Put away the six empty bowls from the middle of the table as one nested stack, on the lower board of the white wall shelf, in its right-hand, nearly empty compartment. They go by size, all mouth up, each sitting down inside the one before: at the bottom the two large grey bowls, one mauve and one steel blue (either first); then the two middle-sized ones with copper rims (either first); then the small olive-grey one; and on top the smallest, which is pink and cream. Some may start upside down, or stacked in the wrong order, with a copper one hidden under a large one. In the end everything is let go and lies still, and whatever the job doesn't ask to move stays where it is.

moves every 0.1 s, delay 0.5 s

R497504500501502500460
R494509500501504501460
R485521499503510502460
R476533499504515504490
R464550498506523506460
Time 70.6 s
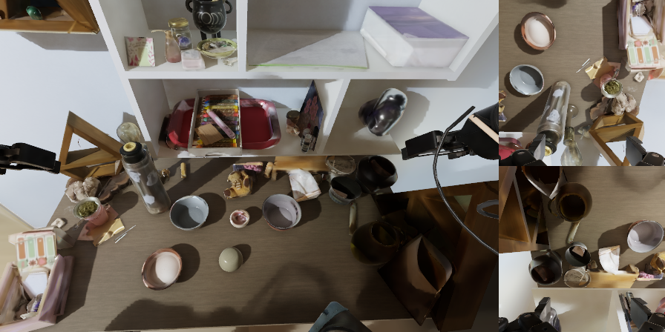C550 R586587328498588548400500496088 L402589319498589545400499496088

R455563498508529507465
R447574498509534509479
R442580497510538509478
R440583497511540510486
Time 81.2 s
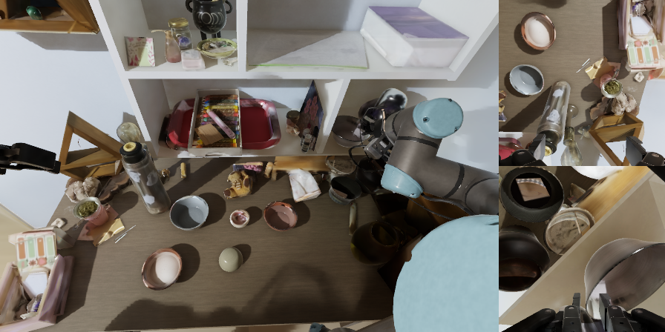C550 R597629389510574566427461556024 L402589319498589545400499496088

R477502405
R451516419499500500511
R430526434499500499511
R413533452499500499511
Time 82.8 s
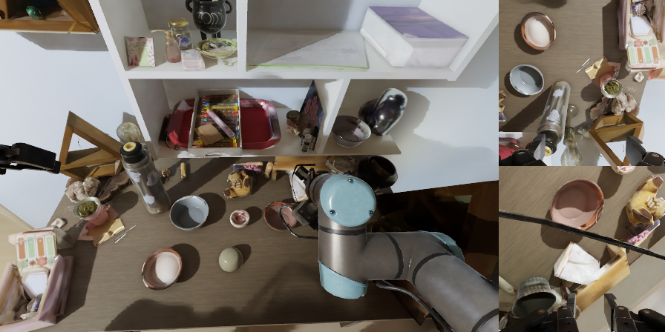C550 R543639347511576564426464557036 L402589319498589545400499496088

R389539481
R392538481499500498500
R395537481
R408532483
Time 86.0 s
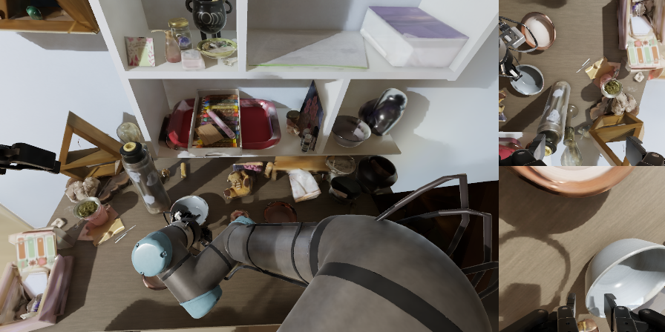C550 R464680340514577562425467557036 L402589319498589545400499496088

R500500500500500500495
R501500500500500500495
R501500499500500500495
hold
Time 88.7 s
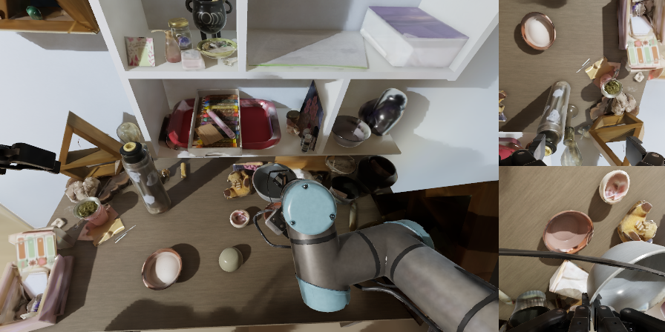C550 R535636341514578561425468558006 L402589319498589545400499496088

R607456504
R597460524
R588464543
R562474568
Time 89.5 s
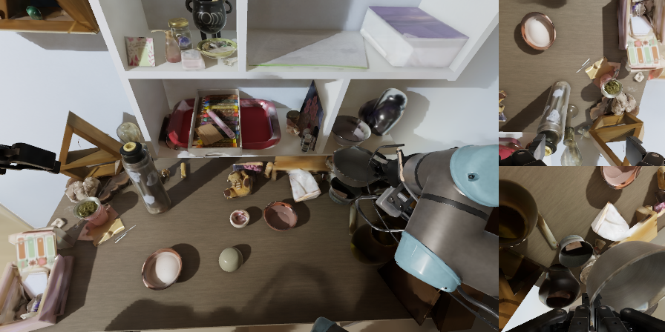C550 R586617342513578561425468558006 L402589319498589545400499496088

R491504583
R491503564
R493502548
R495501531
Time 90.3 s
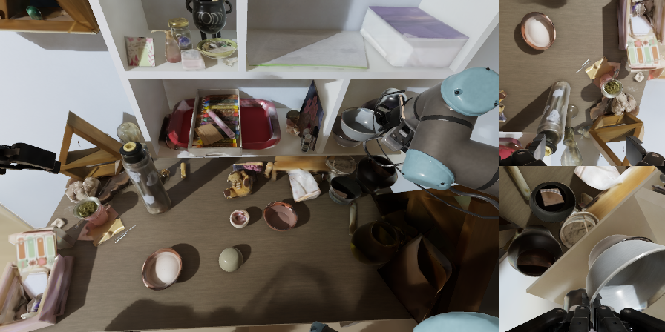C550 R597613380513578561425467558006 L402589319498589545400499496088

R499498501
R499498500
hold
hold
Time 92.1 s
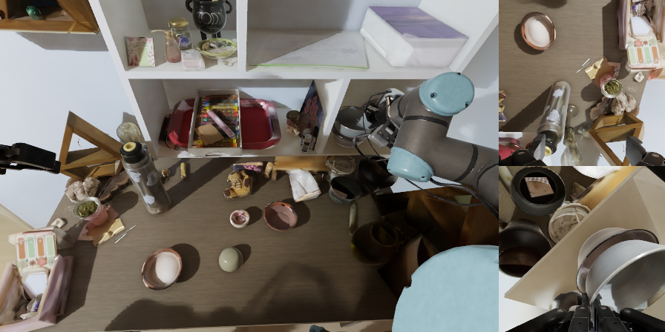C550 R597619389513577563425466557006 L402589319498589545400499496088

R501504498499500500512
R501504499
R501504499
R501503499
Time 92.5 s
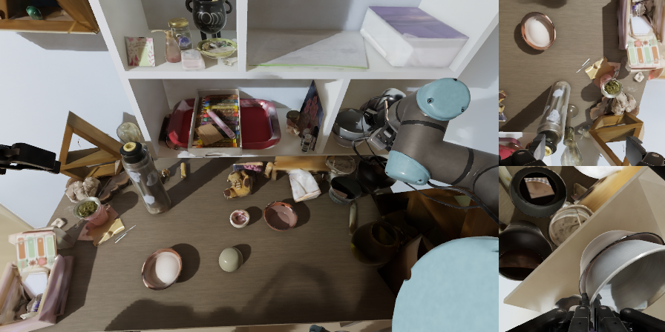C550 R597622389513577563425466557009 L402589319498589545400499496088

R500503499
R500502500
hold
hold
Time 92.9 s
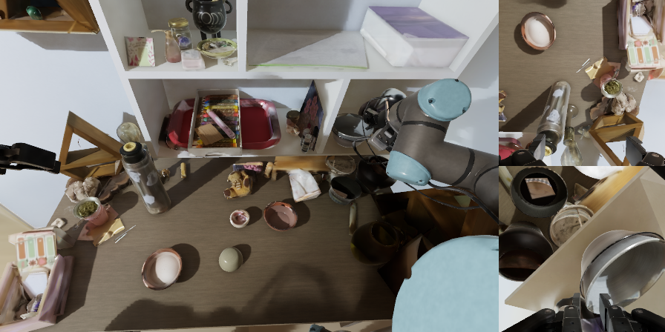C550 R597622389513577562425466557025 L402589319498589545400499496088

hold
hold
hold
R499493496
R498488493
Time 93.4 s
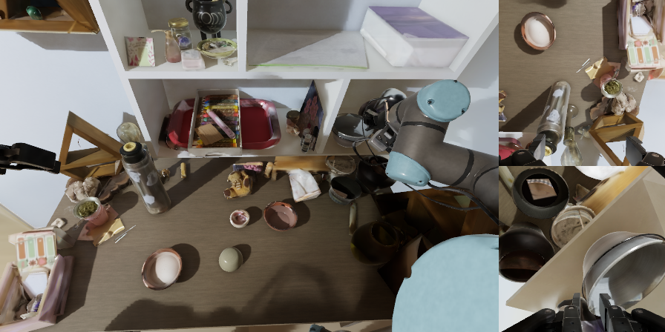C550 R598623388513577562425466558025 L402589319498589545400499496088

R497475480
R497464468
R500467445
R503474426
R495488411500500501500
R485499403500501502500
R463512408500502503511
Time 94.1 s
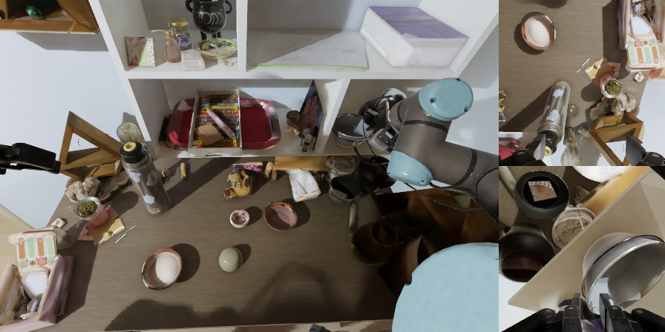C550 R597621387513578562425467558025 L402589319498589545400499496088

R444521417500503504511
R427528429500504505511
R415532439499505506511
R409535446499505506500
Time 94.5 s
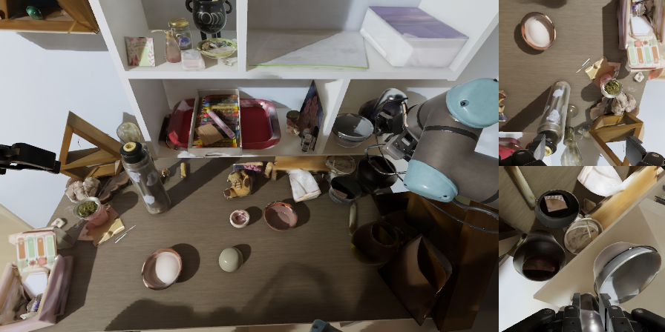C550 R597614374513578562425466558025 L402589319498589545400499496088

R405535450499505506500
R404535452499505506500
R403535452499505506500
R403535452499505506500
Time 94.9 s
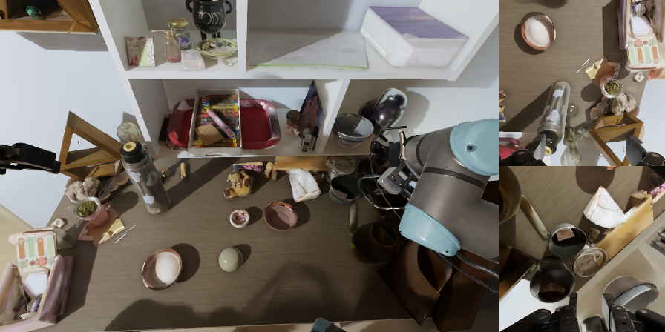C550 R585618351512578561428464559033 L402589319498589545400499496088

R403535452499506507500
R403535453499506507500
R402535453499506507500
R402535453499505506500
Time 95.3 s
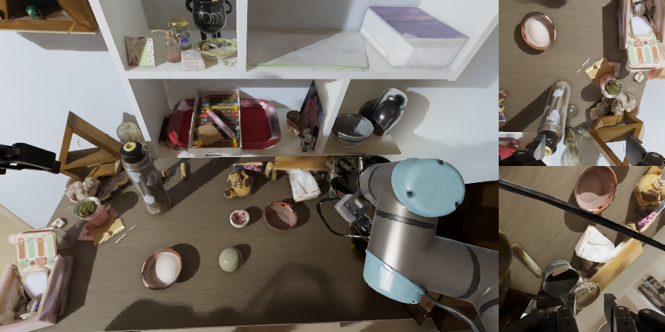C550 R562627339510579560432461563036 L402589319498589545400499496088

R402536452499505506500
R402536452499505506500
R402535453500505506500
R401535453500505507500
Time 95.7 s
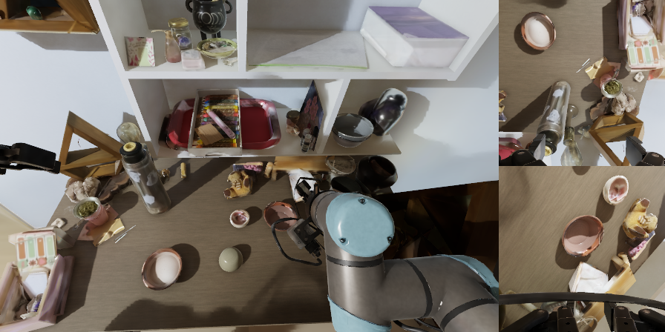C550 R539635328508581559438458566036 L402589319498589545400499496088

R401535453500505507500
R401535453500505507500
R401535453499505507500
R401535453499505507500
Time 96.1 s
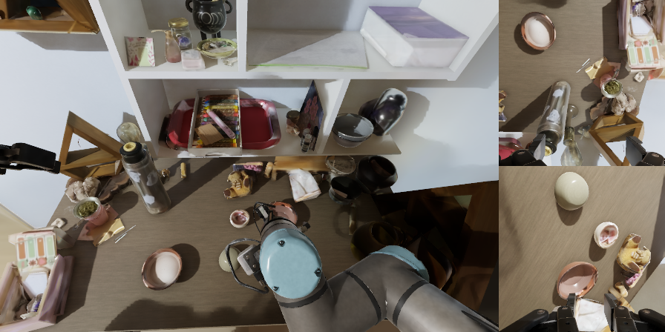C550 R515644317507582557443456569036 L402589319498589545400499496088

R401535453499505507500
R404535454499505506500
R408534456499505506500
R419530461499505505500
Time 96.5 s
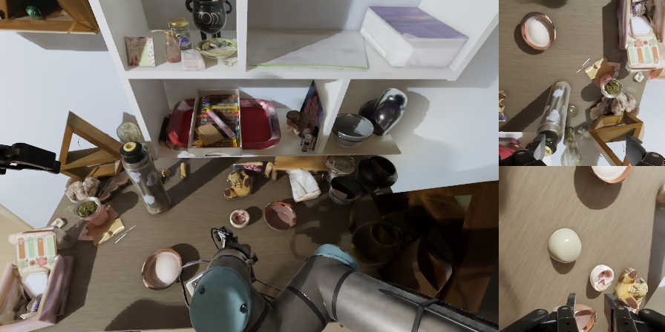C550 R495651308505582556448454572036 L402589319498589545400499496088

R430526466499504504500
R447520474499503503500
R460514480500502503500
R475509487
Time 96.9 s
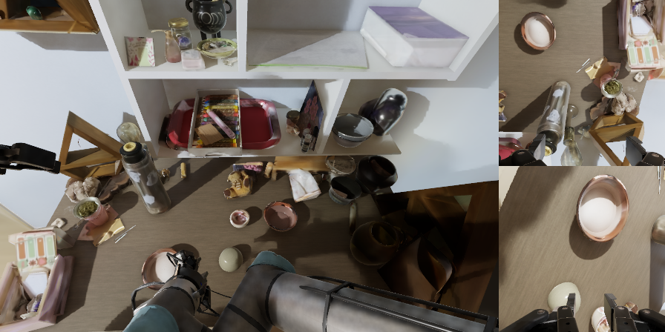C550 R468661296502583556454452574036 L402589319498589545400499496088

R485505493
R492503496
R496501498
R498500499
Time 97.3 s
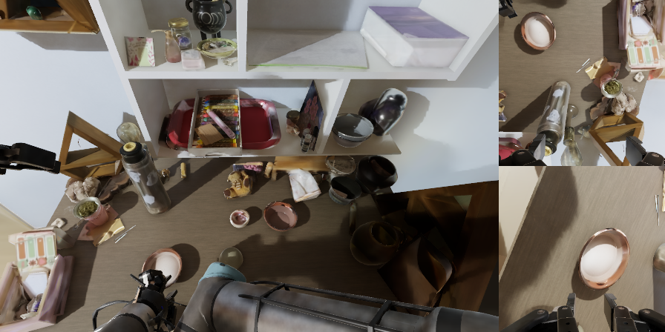C550 R452667288501584555458451576036 L402589319498589545400499496088

hold
hold
hold
hold
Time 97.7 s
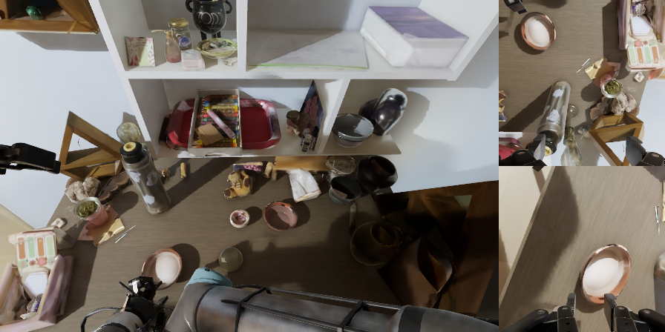C550 R446669285501584555460450577036 L402589319498589545400499496088

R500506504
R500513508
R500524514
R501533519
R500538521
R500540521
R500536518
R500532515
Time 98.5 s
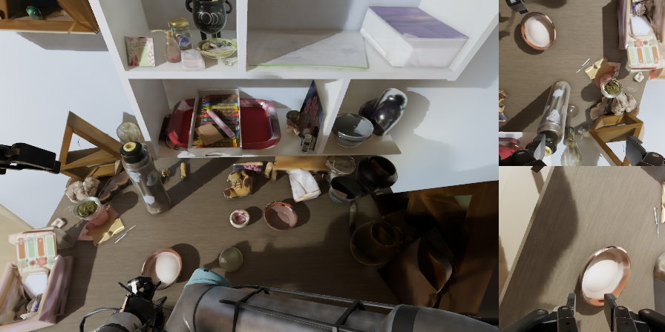C550 R445670286500583555460449576036 L402589319498589545400499496088

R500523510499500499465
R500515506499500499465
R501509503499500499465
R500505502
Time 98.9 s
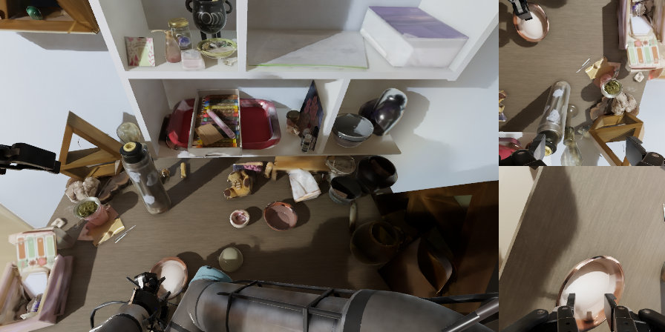C550 R445678290500583555460449576036 L402589319498589545400499496088

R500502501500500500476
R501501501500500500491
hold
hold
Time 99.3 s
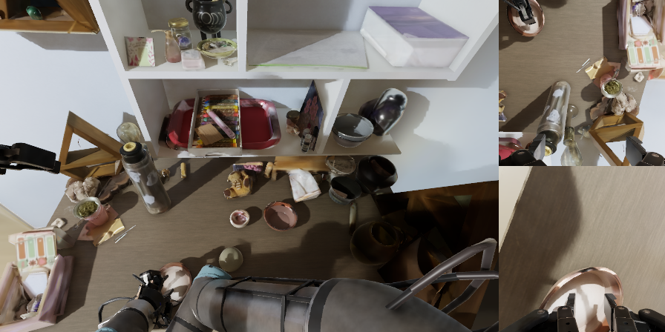C550 R445684293500584555460450577030 L402589319498589545400499496088

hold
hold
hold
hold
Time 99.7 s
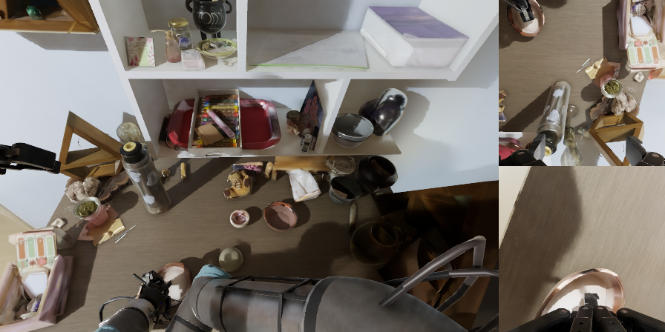C550 R445685293501584555460450577000 L402589319498589545400499496088

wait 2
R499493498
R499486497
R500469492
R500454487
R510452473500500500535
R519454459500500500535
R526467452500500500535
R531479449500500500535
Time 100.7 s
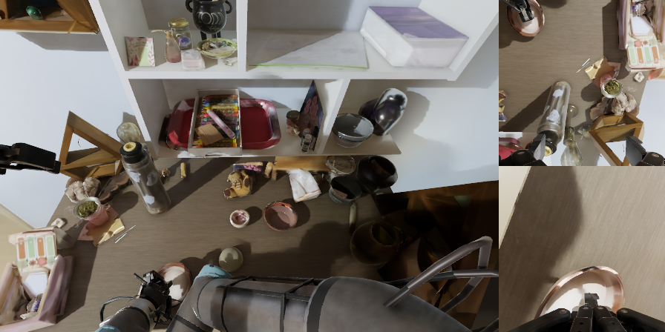C550 R445684293501584555460450577000 L402589319498589545400499496088

R527488457500500500524
R523494465500500500508
R515497477
R509498486
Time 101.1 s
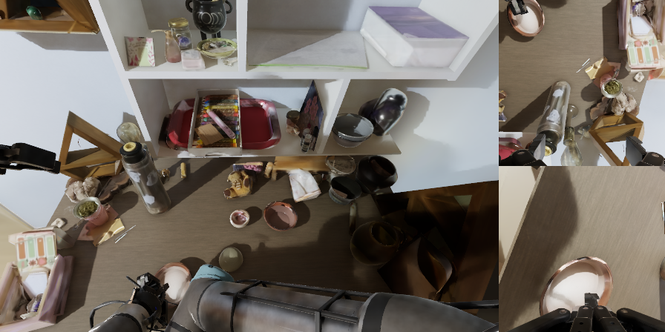C550 R447673288501584555460450577006 L402589319498589545400499496088

R505499493
R502499496
R501500498
hold
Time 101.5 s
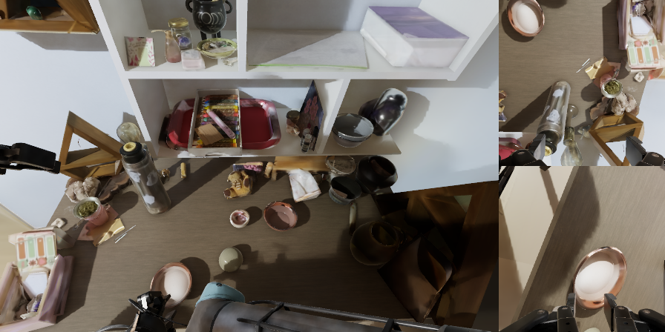C550 R453669277501584554460450577036 L402589319498589545400499496088

hold
hold
hold
hold
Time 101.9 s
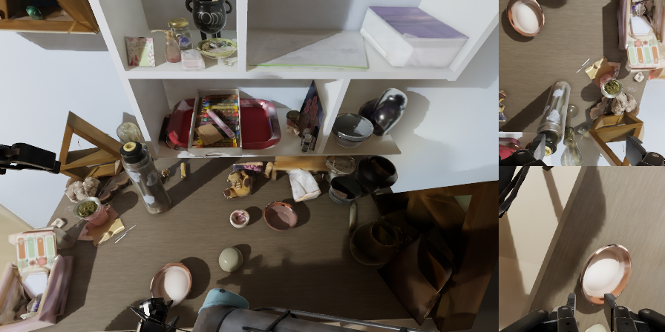C550 R455669275501584554460450577035 L402589319498589545400499496088

R500506504
R500513508
R499524515
R499534520
R498539521
R498541521
R498537518
R498532515
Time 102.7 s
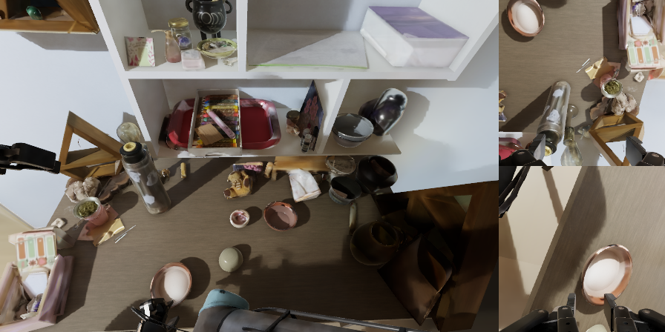C550 R455670275501584555460450577035 L402589319498589545400499496088

R498523511500500500465
R499515507500500500465
R500509504500500500465
R500505502
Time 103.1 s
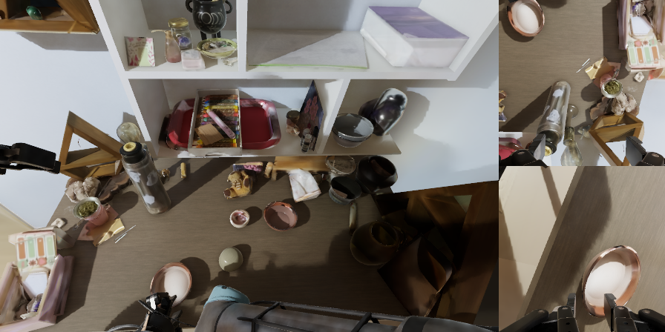C550 R455678280501584555460450577035 L402589319498589545400499496088

R500503501500500500476
R500502501500500500492
R500502501500500500495
R500501500500500500495
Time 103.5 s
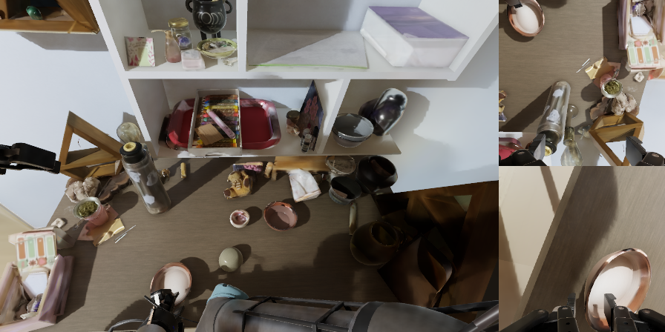C550 R454684282501584555460450577035 L402589319498589545400499496088

R501501500500500500495
hold
hold
R501494500
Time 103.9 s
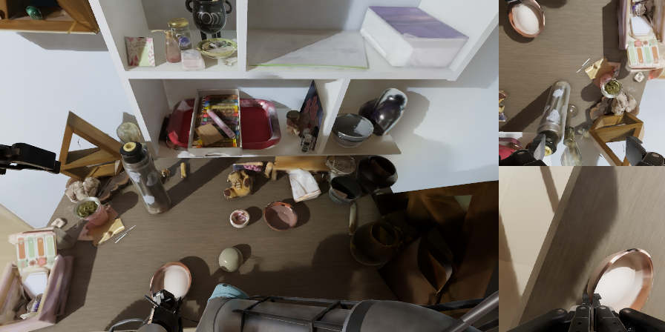C550 R454685283500584555460450577005 L402589319498589545400499496088

R501486499
R503465500
R503444501
R520429509
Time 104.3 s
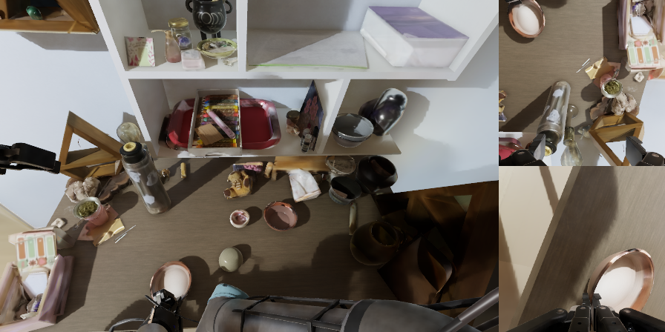C550 R454685283500584555460450577005 L402589319498589545400499496088

R538421515
R561427524
R579437529
R591446533
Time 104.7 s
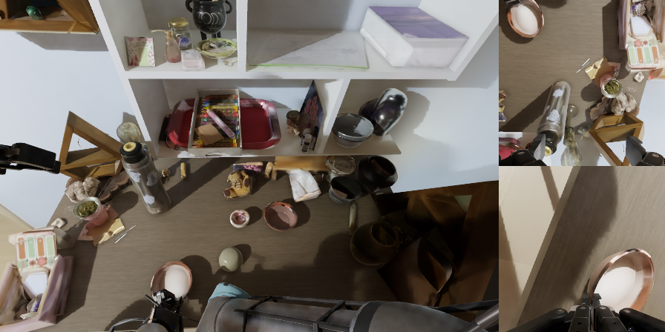C550 R455684283501584555460450577005 L402589319498589545400499496088

R597452535
R601456536
R602457537
R603458537
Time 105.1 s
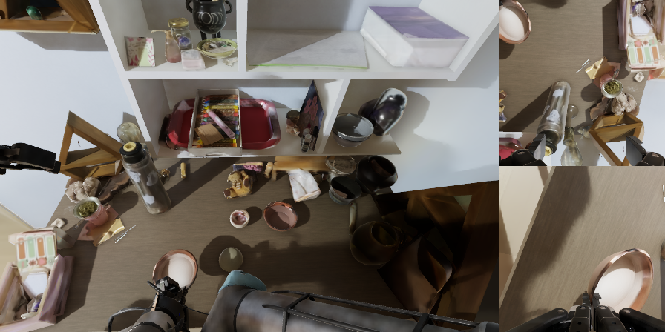C550 R462665286501584555460450577005 L402589319498589545400499496088

R603459537
R603459536
R603459536
R603459536
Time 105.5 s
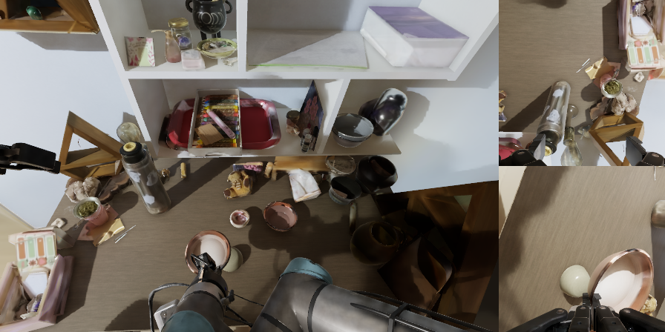C550 R485653295501584554460450577005 L402589319498589545400499496088

R603459536
R603458536
R603458536
R602456537
